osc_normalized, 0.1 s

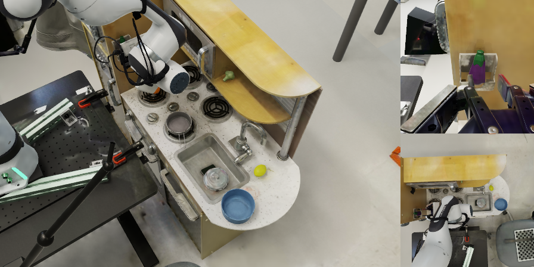R 492 174 358, -5 92 -38, 100 6 0, 38. Camera 191 -794 1363, 28 46 -84, 86 -51 0

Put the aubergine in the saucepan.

[-0.002, 0.000, 0.001, 0.000, 0.000, 0.000, 0.14]
